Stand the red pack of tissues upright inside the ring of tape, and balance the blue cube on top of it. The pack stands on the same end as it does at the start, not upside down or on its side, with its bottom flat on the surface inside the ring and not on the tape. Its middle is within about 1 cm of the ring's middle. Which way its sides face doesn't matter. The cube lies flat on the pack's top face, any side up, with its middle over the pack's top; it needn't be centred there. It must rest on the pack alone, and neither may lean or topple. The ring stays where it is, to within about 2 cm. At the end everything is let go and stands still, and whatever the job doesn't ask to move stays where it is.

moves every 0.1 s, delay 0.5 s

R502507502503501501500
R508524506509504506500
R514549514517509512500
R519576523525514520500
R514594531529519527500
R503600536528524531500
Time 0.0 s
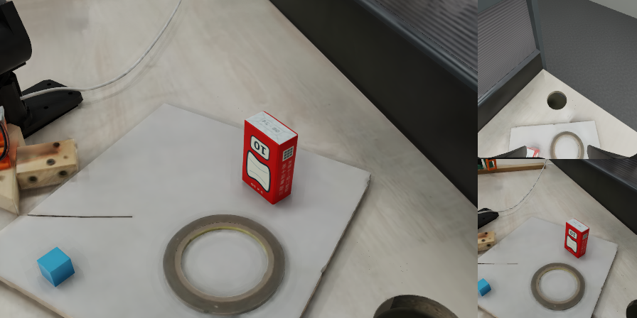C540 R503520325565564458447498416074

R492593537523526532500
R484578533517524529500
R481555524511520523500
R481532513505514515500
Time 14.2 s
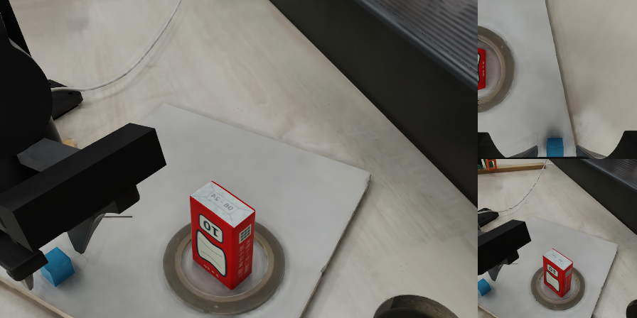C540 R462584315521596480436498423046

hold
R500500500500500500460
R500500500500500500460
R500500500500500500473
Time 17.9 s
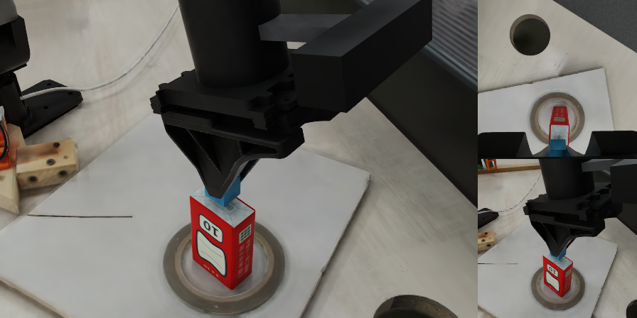C540 R498564319521596482437499422016

hold
hold
hold
hold
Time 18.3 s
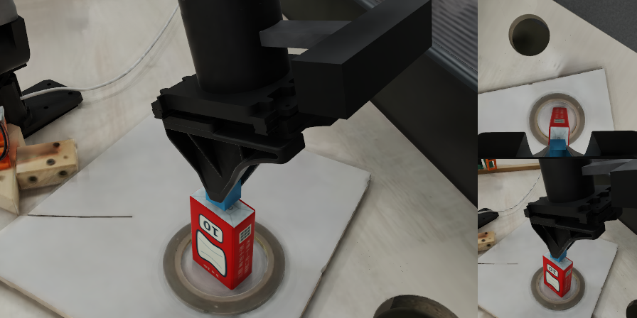C540 R498565319521596482437499422016

hold
R499500500500500500522
R500500500500500500522
R500500501500500500518
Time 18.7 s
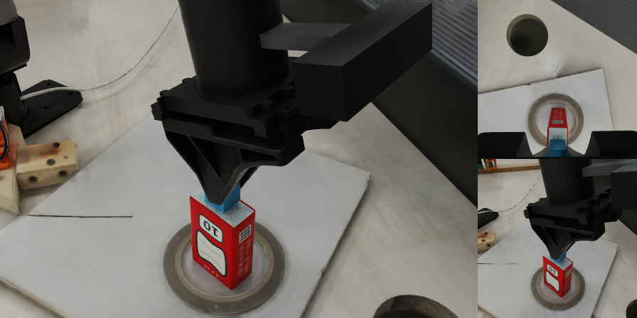C540 R498565319520596481437498423016

R500499500
hold
hold
hold
hold
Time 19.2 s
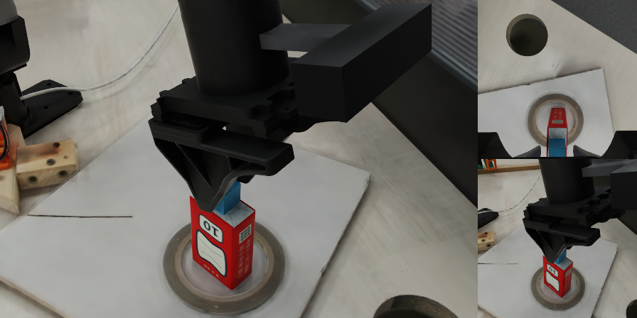C540 R498565319520596481437498423039

R500477500500500500508
R500454500500500500508
R500455500500500499506
R499469501
R491491507503500503500
R490497508503500504500
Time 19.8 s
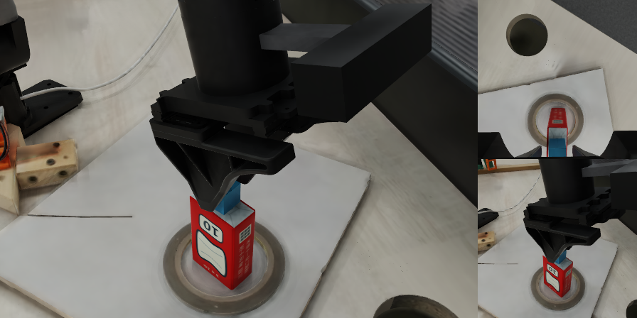C540 R498565319520596481437498423039

R494496505
R496496503
R498496502
R500495500
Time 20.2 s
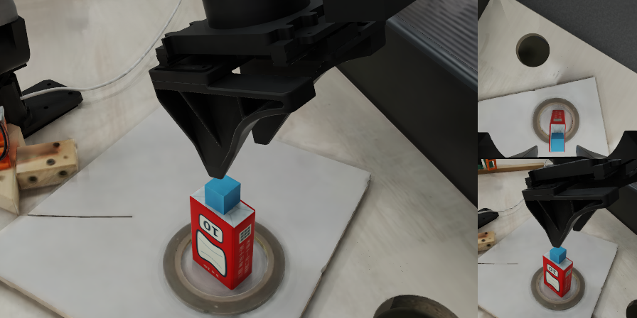C540 R500555317523595479437498423046

R501495499
R502495499
R501497499
hold
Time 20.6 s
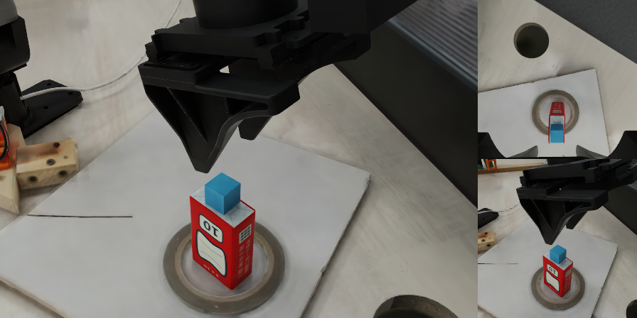C540 R498555319519596481437498423046

hold
hold
hold
hold
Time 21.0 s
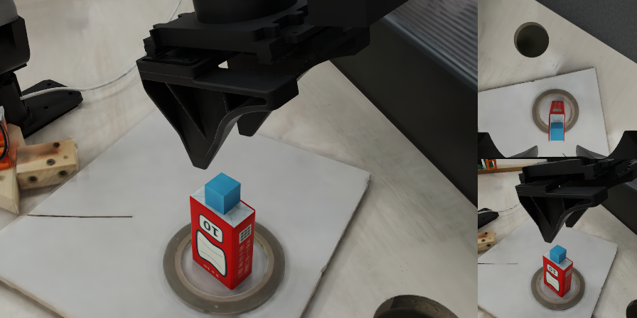C540 R498554319519596482437498423046

hold
hold
hold
hold
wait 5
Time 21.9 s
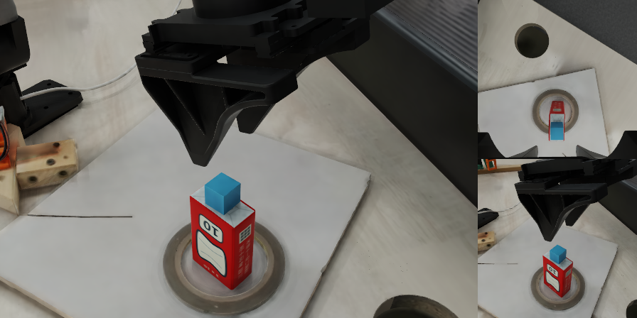C540 R498553319520596481437498423046

hold
hold
hold
hold
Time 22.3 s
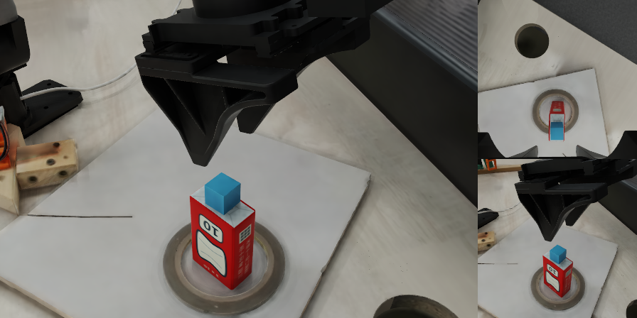C540 R498553319520596481437498423046

done
